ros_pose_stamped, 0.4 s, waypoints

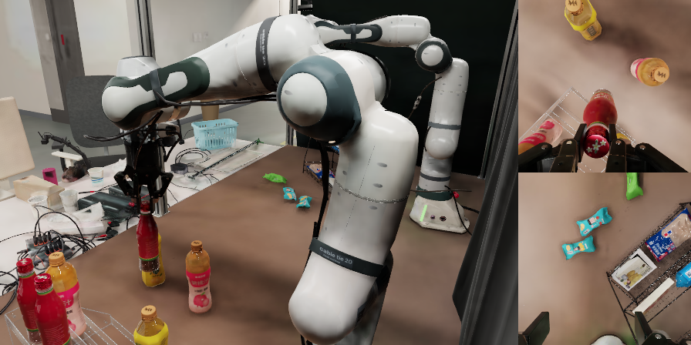R 499 -444 443, -17 -5 -98, 6 -100 4, 88. L 518 492 346, 1 4 -100, -84 -54 -3, 28. Camera -169 1082 762, 49 -80 -35, -85 -53 0
right_pose: {position: {x: 0.4995, y: -0.4438, z: 0.4427}, orientation: {x: 0.996, y: 0.029, z: -0.084, w: 0.023}}
right_gripper: {position: 0.0876}
left_pose: {position: {x: 0.5182, y: 0.4920, z: 0.3462}, orientation: {x: -0.877, y: 0.480, z: 0.005, w: 0.019}}
left_gripper: {position: 0.0277}

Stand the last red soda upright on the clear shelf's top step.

left_pose: {position: {x: 0.4511, y: 0.6303, z: 0.4051}, orientation: {x: -0.955, y: 0.296, z: 0.001, w: 0.000}}
left_gripper: {position: 0.0002}
